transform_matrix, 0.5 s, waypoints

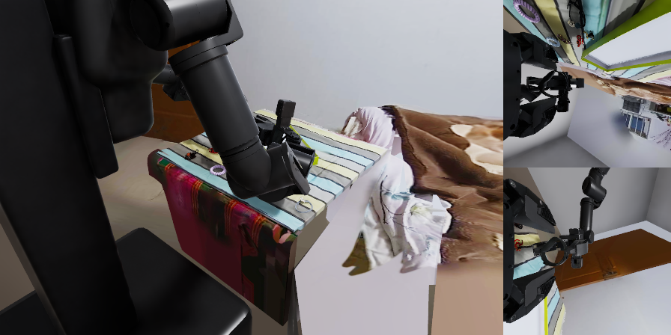R 413 18 158, 25 96 7, 94 -23 -26, 74. L 413 8 159, -1 -99 -14, 23 -13 96, 60. Camera -368 -674 622, 65 54 -54, 64 -77 0
right matrix: 0.239 0.938 0.253 0.413 -0.137 -0.226 0.965 0.018 0.961 -0.265 0.074 0.158; gripper: 0.074
left matrix: 0.973 0.233 -0.006 0.413 0.026 -0.134 -0.991 0.008 -0.231 0.963 -0.136 0.159; gripper: 0.060

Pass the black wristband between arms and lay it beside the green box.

right matrix: 0.252 0.930 0.266 0.401 -0.103 -0.248 0.963 -0.029 0.962 -0.270 0.033 0.154; gripper: 0.075
left matrix: 0.980 0.196 -0.017 0.421 0.023 -0.199 -0.980 0.052 -0.195 0.960 -0.200 0.157; gripper: 0.019
